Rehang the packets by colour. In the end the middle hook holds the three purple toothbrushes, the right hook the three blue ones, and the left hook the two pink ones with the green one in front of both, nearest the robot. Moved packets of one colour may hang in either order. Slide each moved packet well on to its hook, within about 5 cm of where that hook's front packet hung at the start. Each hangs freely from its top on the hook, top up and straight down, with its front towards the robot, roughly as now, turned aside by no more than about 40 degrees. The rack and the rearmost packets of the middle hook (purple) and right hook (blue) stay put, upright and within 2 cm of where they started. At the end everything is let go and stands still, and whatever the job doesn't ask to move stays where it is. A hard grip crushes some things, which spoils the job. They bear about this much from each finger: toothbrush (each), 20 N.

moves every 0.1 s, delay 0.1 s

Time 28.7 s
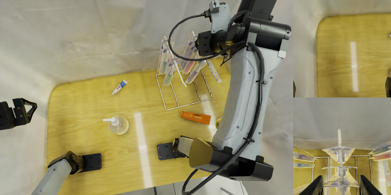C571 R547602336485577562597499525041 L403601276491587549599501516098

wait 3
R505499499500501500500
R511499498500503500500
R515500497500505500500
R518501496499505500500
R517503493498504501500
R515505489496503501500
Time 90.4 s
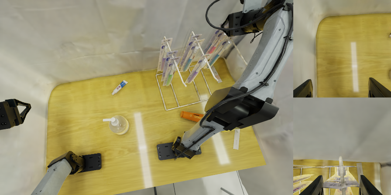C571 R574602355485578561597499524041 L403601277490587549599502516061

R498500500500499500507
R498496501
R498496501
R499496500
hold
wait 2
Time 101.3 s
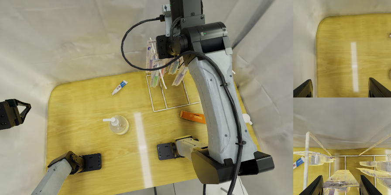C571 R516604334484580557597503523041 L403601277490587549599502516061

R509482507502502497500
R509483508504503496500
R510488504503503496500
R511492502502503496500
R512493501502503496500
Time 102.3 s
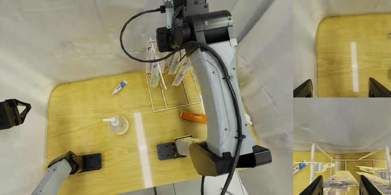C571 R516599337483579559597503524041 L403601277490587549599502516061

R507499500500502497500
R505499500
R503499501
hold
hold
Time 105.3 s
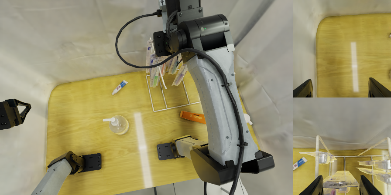C571 R514599334487580559597499523041 L403601277490587549599502516061

R496497504
R498496503
R498496503
R498496503
R498496503
R498496502
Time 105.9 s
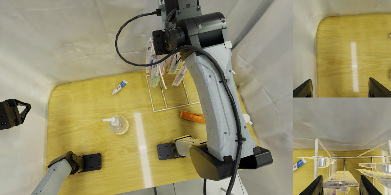C571 R514600335487580559598499522041 L403601277490587549599502516061

R498497501
R498498500
hold
hold
hold
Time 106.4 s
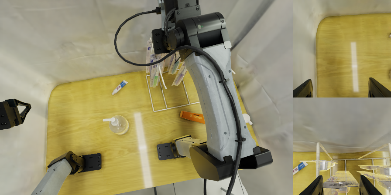C571 R513599335487579560598500521041 L403601277490587549599502516061

hold
R501502496
R502505493
R502508492
R502511492
R499508498
R496505504
R496503505
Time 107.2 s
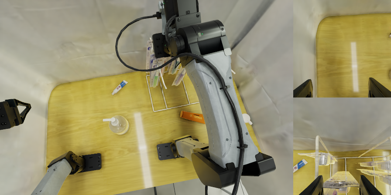C571 R514600333487579561598500521041 L403601277490587549599502516061

R498504504
R499504504
R500504503
R500505503
R500505503
R500504503
R500503502
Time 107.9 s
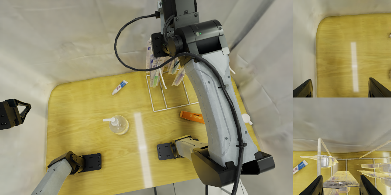C571 R513601334487578561598500521041 L403601277490587549599502516061

hold
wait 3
R495499498500498500500
R490499497500496500500
R484499495500494500500
R480499493500493500500
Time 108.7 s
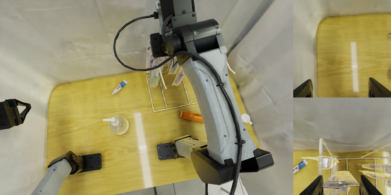C571 R511601334486579560597500523041 L403601277490587549599502516061

R482499494500494500500
R485499495500495500500
R492499498500501500500
R497500501500505500500
R498502503500507499500
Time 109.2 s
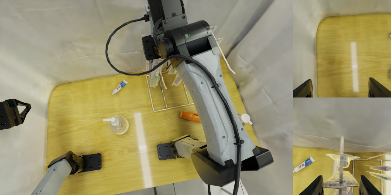C571 R505601332483579559596500528041 L403601277490587549599502516061

R499504503499507499500
R499503502499505500500
R500501501500504500500
hold
hold
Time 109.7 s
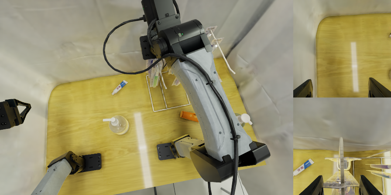C571 R505603333487580559598499522041 L403601277490587549599502516061

hold
hold
hold
hold
hold
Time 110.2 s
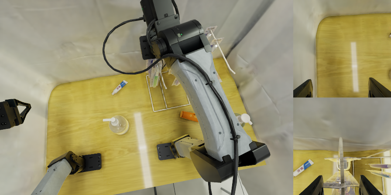C571 R505603333488580559598499521041 L403601277490587549599502516061

hold
R500499500500499500520
R500499500500499500520
R500499500500500500513
hold
hold
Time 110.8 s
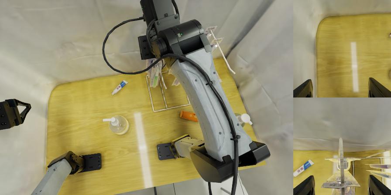C571 R505603333488579560598499521060 L403601277490587549599502516061

hold
R503501496499499500513
R506502493499499501513
R508502484499499500507
R509502475498499499500
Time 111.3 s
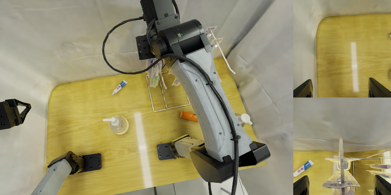C571 R505602333488579560598499521072 L403601277490587549599502516061

R511502465
R513504459
R514508455498499498500
R514510456
R512512463500500499493
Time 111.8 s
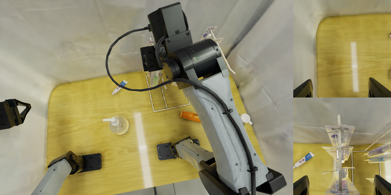C571 R509600321486577562597499523072 L403601277490587549599502516061

R510514471500501500493
R507518479500501500477
R504519486500501500481
R502516494500500500472
R501513498500500500481
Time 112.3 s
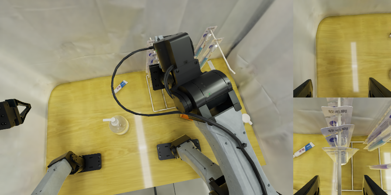C571 R511604310485576563597499524044 L403601277490587549599502516061

R500508501500501500490
R500507501
R501506500
R501506500
R501507499
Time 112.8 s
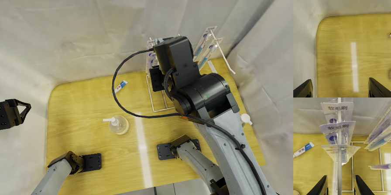C571 R511605310485576563597499524030 L403601277490587549599502516061

R501507499
R501505499
R501502499
hold
hold
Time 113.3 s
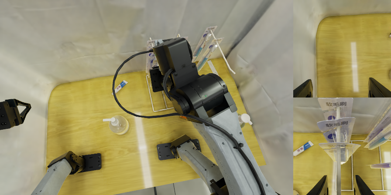C571 R511606310486576563597499523030 L403601277490587549599502516061

hold
hold
hold
R499500500500500500484
R498500500500500500484
R498501500500500500477
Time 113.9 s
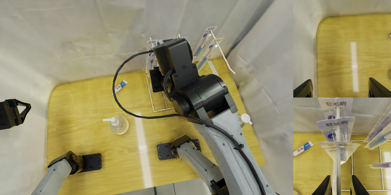C571 R511606310485576563597499523019 L403601277490587549599502516061

R499501500500500500485
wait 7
R501501500499499500496
R502501500499497500496
R505501501499496500496
R508501500499495500496
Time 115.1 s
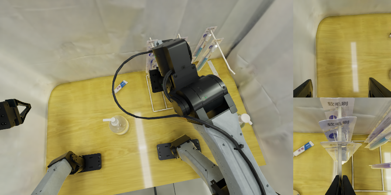C571 R511606310485576563597499524004 L403601277490587549599502516061

R512501501499495500496
R514501500499495500496
R517502499498495499496
R519504497498495499496
R519503497498495499496
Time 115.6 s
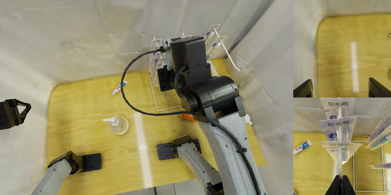C571 R516606311482576562596501527004 L403601277490587549599502516061

R519503497498496498496
R518501500498496498496
R517500502498497498496
R514500501499499497496
R512500499500500497496
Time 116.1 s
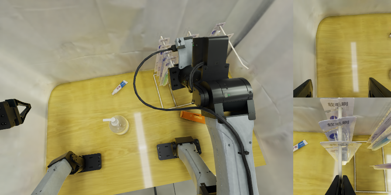C571 R523606312480575562596502528004 L403601277490587549599502516061

R509500498500500497496
R508501498499500497496
R506501498499500497496
R506501498499500497496
R506501498499500497496
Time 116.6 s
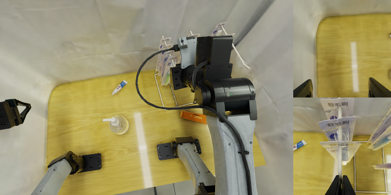C571 R524606312480575562596502528004 L403601277490587549599502516061

R506500498499500497496
R505500498499500497496
R505500498499500497496
R504501498499500497496
R504500498
R503500499
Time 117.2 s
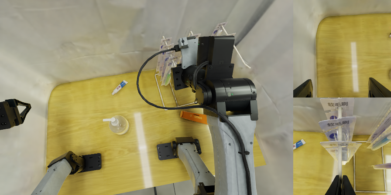C571 R525606312480576562596502529004 L403601277490587549599502516061

R503500499
R502500499
hold
hold
hold
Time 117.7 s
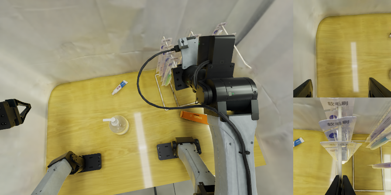C571 R526606312481576562596500530004 L403601277490587549599502516061

R500500500500501500540
R500500500500501500540
R497499501501500502540
R492497502502498504518
R491496503502498505511
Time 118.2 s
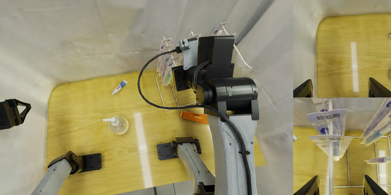C571 R528607311486578561596496526053 L403601277490587549599502516061

R492496503502498505500
R493497503502498504500
R494497503502498504500
R495498502502499503500
R497499501
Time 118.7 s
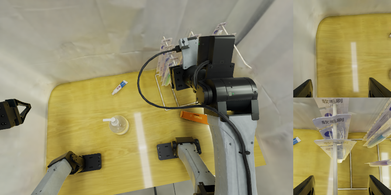C571 R527606312483577562596499528059 L403601277490587549599502516061

hold
R501502499
R501503499
R501503499
R500502499
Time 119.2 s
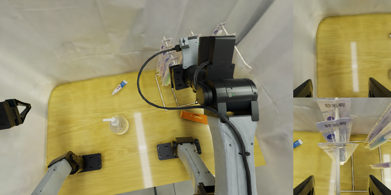C571 R526606312482576563596500528059 L403601277490587549599502516061

hold
hold
hold
hold
R501496497496499498514
R500492494493499497514
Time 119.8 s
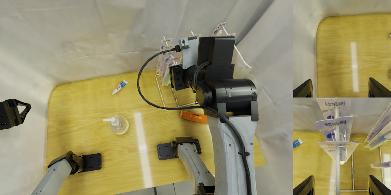C571 R526606312482576562596500528063 L403601277490587549599502516061

R502477498494498498508
R503466503497498499500
R512470513499497499500
R518479521500496499500
R530490536500497499500
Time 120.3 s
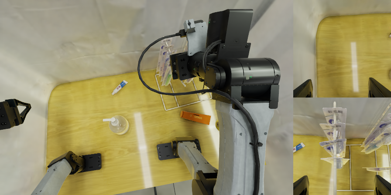C571 R528595316482576562596500527073 L403601277490587549599502516061

R536493549501496499500
R538500546503498499500
R535507539505500499500
R523509528504498499500
R515510526502497499500
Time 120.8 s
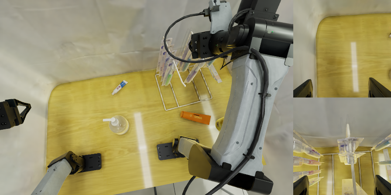C571 R545596331486577563597499522073 L403601277490587549599502516061

R503516528498496499487
R497520528496496499487
R493514521498497499493
R492508514499498499500
R496503507
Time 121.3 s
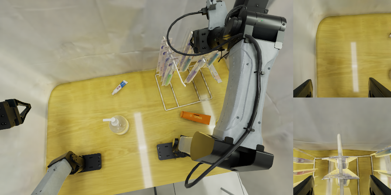C571 R546603340484578560597500526061 L403601277490587549599502516061

R500503505
R501504503
R501504503
R501504502
R501504502
